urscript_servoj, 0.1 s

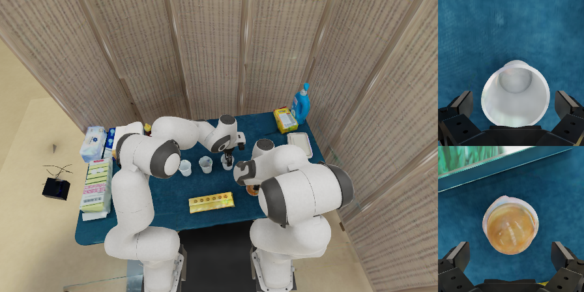R joints -11 -10 20 -166 9 157 56, 341 -208 95, 0 1 -100, -98 19 0, 85. L joints -6 26 -28 -120 20 142 -9, 487 -68 88, 0 0 -100, -99 -12 0, 85. Camera -197 -31 1209, 56 0 -83, -3 -100 -3
servoj([-0.1903, -0.1721, 0.3483, -2.9025, 0.1645, 2.7342, 0.9845]) # right
rq_move(0) # right
servoj([-0.0989, 0.4591, -0.4876, -2.0906, 0.3479, 2.4739, -0.1530]) # left
rq_move(0) # left

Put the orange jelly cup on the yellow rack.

servoj([-0.2309, -0.0150, 0.3549, -2.9000, 0.0407, 2.8865, 1.0680]) # right
servoj([-0.0458, 0.3376, -0.5305, -2.1310, 0.2580, 2.4083, -0.0754]) # left
